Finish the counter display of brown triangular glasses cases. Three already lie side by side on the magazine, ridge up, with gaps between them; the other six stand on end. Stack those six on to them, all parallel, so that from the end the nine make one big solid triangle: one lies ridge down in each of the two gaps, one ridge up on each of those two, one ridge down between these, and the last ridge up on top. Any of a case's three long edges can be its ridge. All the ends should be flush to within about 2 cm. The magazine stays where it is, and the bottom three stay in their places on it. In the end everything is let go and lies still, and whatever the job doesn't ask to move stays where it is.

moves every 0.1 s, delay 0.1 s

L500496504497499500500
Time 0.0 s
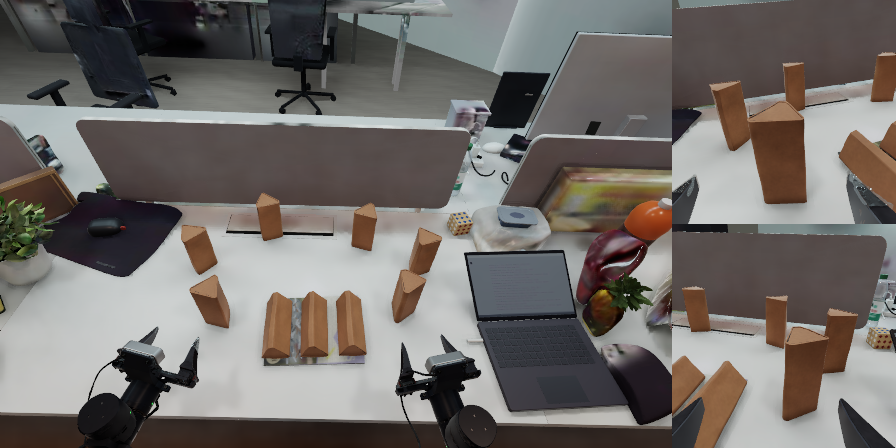C546 R557672335482499598598496518088 L424674337522500598597505478087

L500491509493499500500
L501481516492498500500
L501475522492497499500
L503477529491496499500
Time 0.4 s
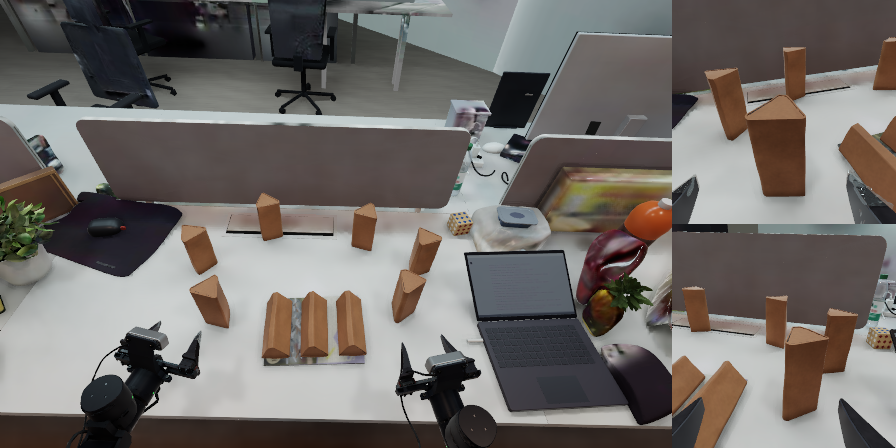C546 R557672335482499598598496518088 L425672343521515597598503478087

L504478533491495499500
L503484523495496500500
L504487524496497500500
L506489531495496499500
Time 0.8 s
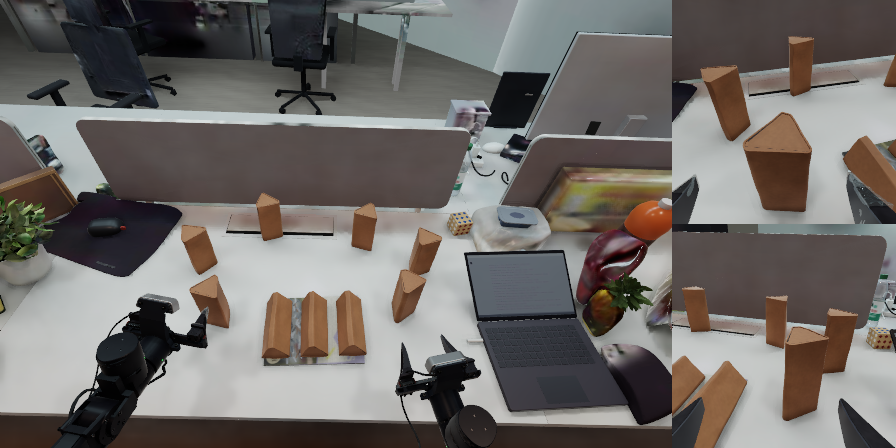C546 R557672335482499598598496518088 L427668353516526595599501483087

L507487531496496499500
L508488531497496499500
L509489534497496499500
L510492536497495500500
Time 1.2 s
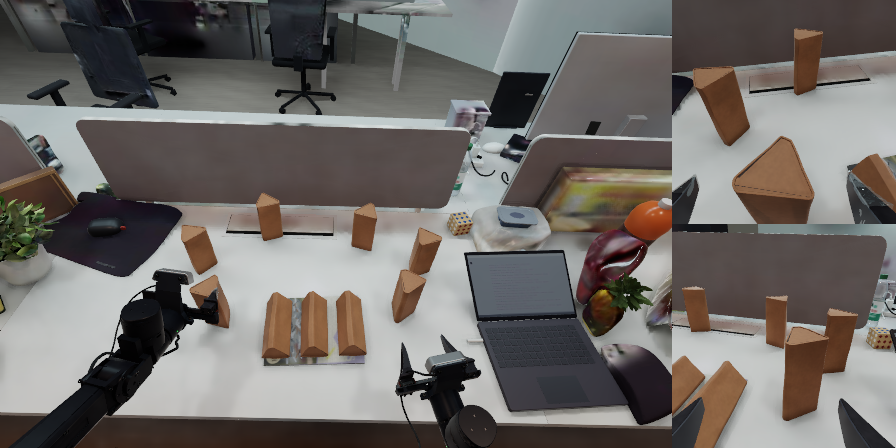C546 R557672335482499598598496518088 L431667366512535593599500487087

L512493536498495500500
L512495535498495499500
L512495535499495499500
L513497535499494499500
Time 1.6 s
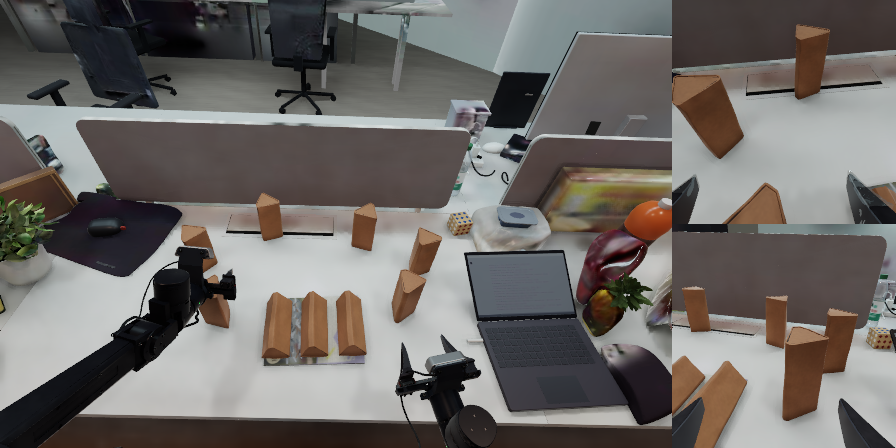C546 R557672335482499598598496518088 L437668381506541591600501493087

L515500535500494500500
L514500534500494500500
L514501534501494500500
L515502533502494499500
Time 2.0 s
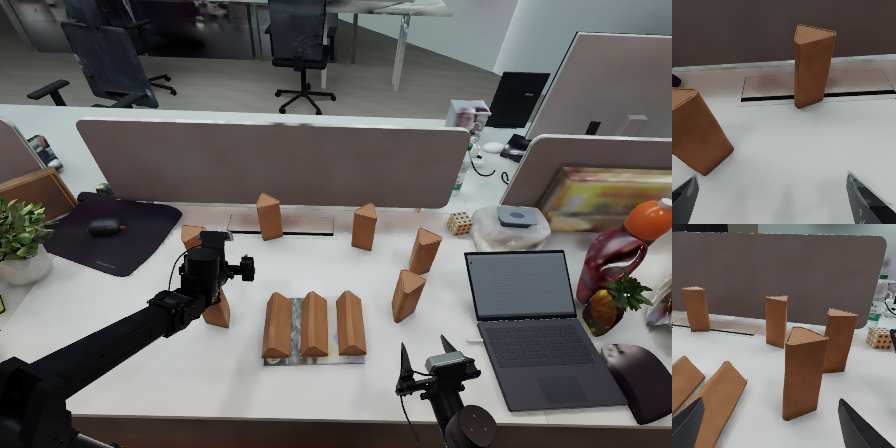C546 R557672335482499598598496518088 L443671393499543590600502499087

L515504532502494500500
L515505532503493500500
L514505532503493499500
L514506531503493499500
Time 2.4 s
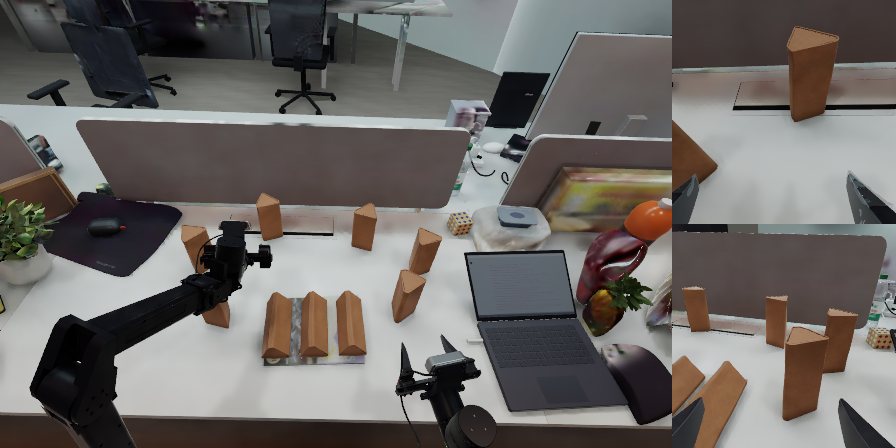C546 R557672335482499598598496518088 L449677405492543590600504507087

L514507531504493499500
L515510531504493499500
L514511529504494500500
L512511529504493500500
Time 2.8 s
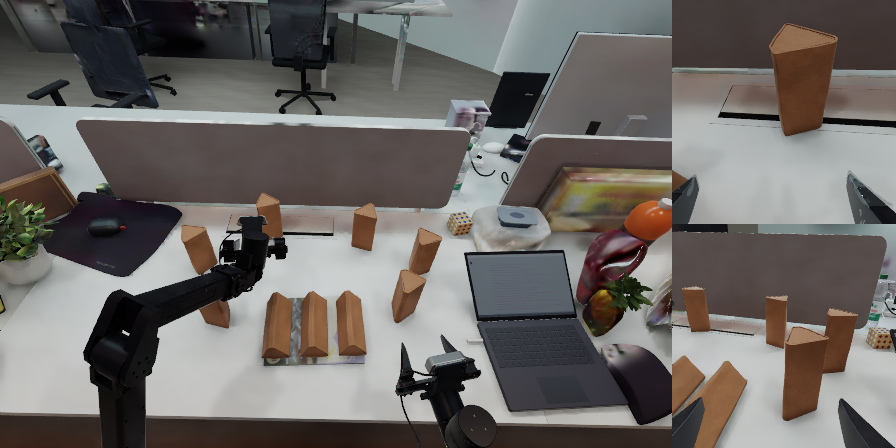C546 R557672335482499598598496518088 L455684415486541590599504513087

L512511529505493499500
L511510527505493499500
L506503517504495499500
L503500514504496499500
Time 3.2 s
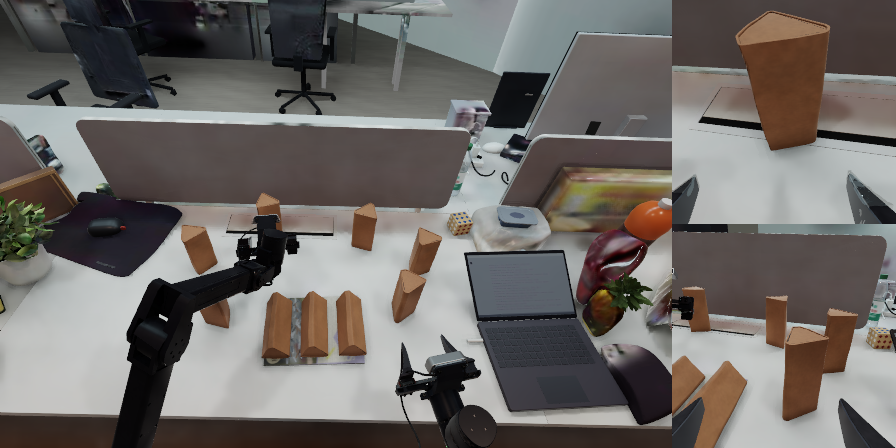C546 R557672335482499598598496518088 L460691424480539590598505520087

L503499516505496498500
L503503515504496499500
L502502512503497499500
L502497510504497499500
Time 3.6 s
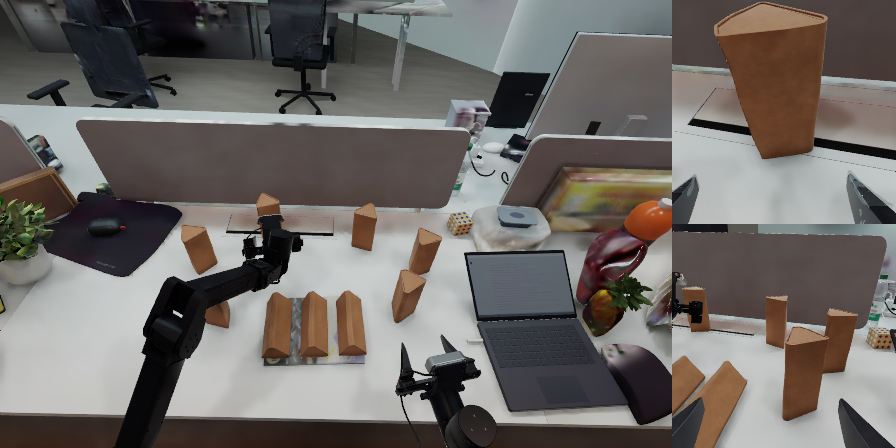C546 R557672335482499598598496518088 L461695429477536590597504523087

L500495509503498499500
L498494509503498499500
L497495509
L497496509
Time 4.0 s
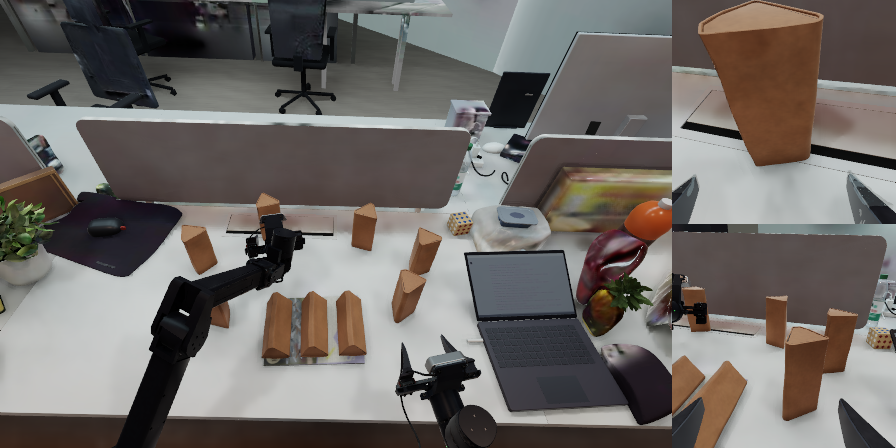C546 R557672335482499598598496518088 L462696431476535591597503524087

L497496509
L497495507
L499495504
L500494502
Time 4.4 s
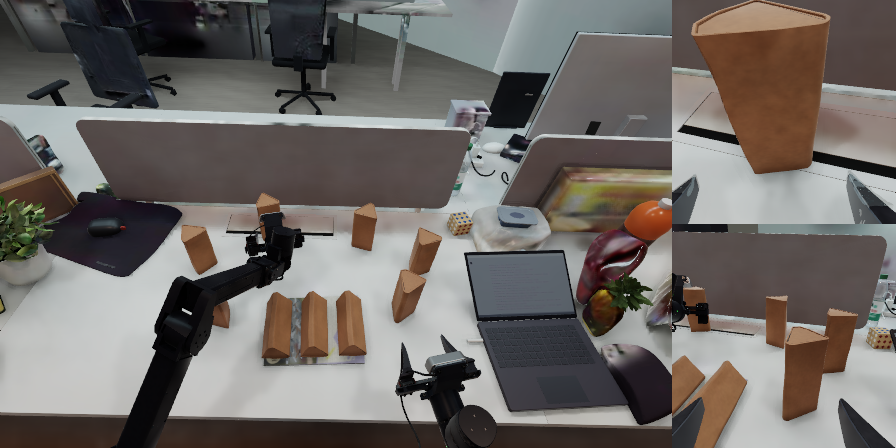C546 R557672335482499598598496518088 L460696434475535590597503526087

L500494502
L501494502
L501494502
L500495501
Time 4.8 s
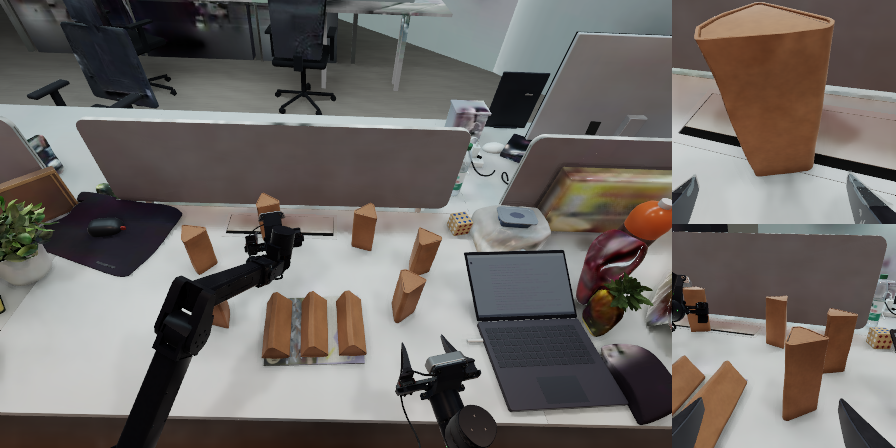C546 R557672335482499598598496518088 L460696434475534591597502526087

L500497500
L500498500
L500498500
L500498500
L500498500
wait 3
R504497503497503505500 L498498507
R509493505494505511500 L497497514501498499500
R513488507492508515500 L496502519
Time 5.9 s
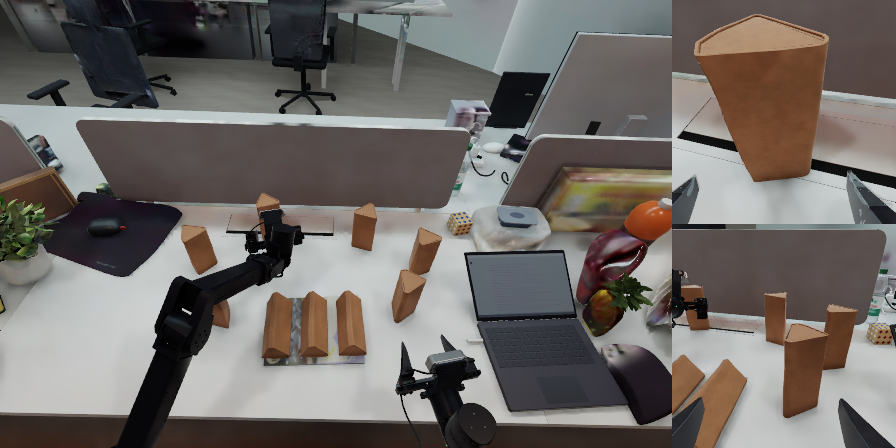C546 R559671336486504599599505514088 L461692438475532591597500526087

R514487509492509517500 L493512519
R514489510491510518500 L492515519
R514489511492511518500 L493514519
R514489512492511518500 L495512514
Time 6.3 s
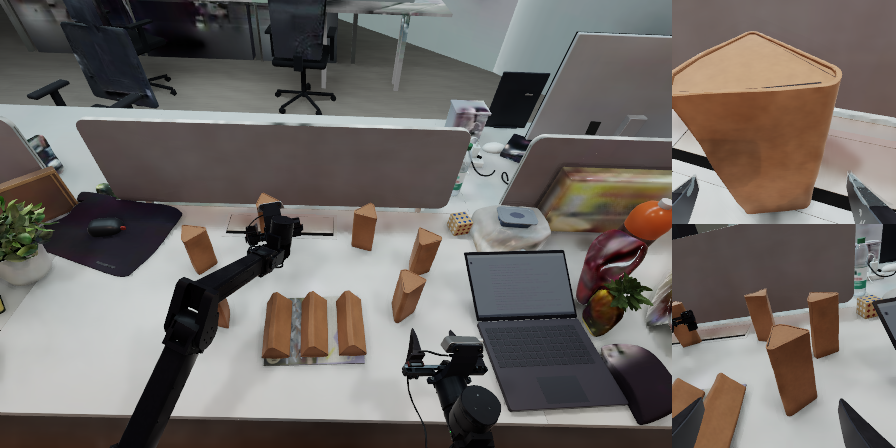C546 R564667340496514599596527500088 L458695445474533591596500528087

R513489513492511518500 L496511510
R513489513493511518500 L499509507
R513491513493511518500 L499508505
R512491514493511518500 L499507502498500501493
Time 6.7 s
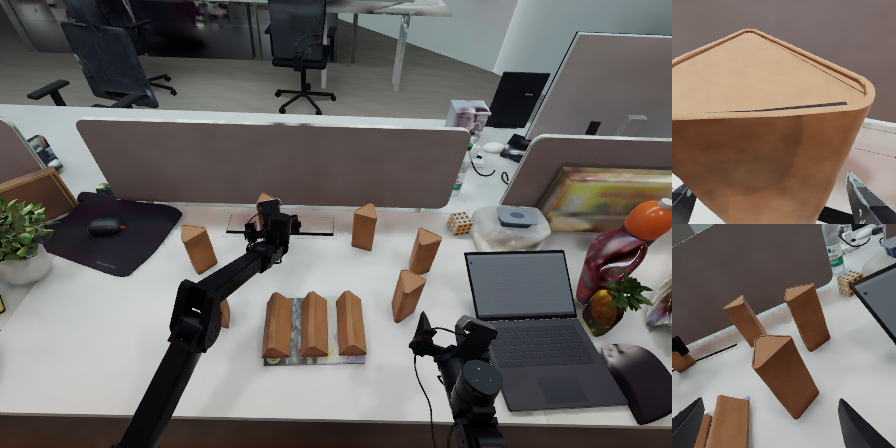C546 R568664345504523597589544486088 L457697448474533591596500528087

R511491515493511518500 L499506501499500501493
R511492516494512518500 L499506501499500501466
R511493516494512518500 L499505501499500501469
R510493516494512518500 L500506500499500501482
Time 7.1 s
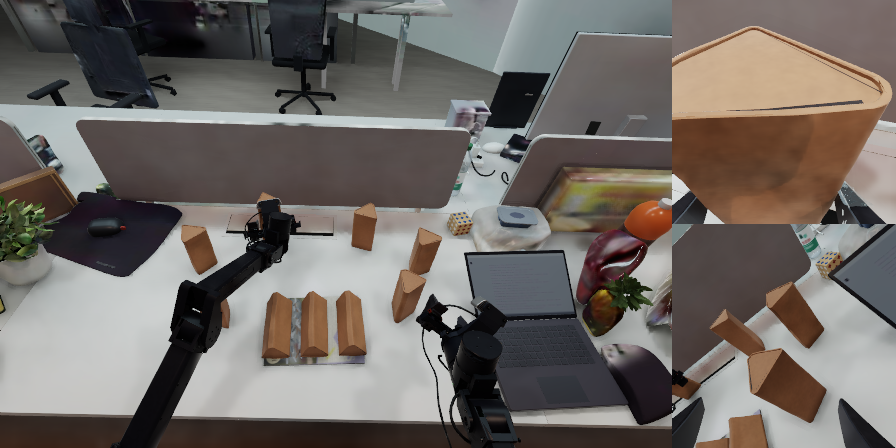C546 R571662351512534593574560469088 L457697448474533590596500528067

R510493517494512518500 L501506500499500501484
R510494517494513517500 L500505500499500500484
R509495517494513517500 L500505500499500500484
R509495517494513517500 L500498500
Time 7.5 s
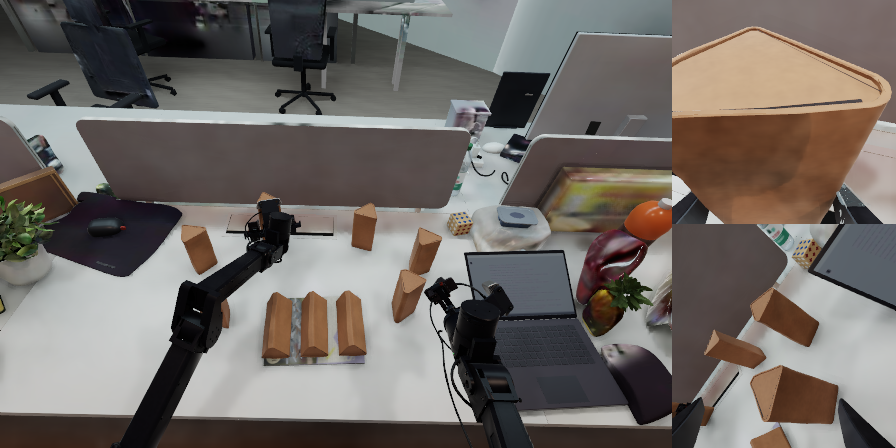C546 R574660358517545588554571454088 L457697448473533590596500528067

R508495517494513517500 L500491499
R508497517494513517500 L503486497496504505490
R508498517494514517500 L506482495494508509490
R507498517494514517500 L508481493493511513490
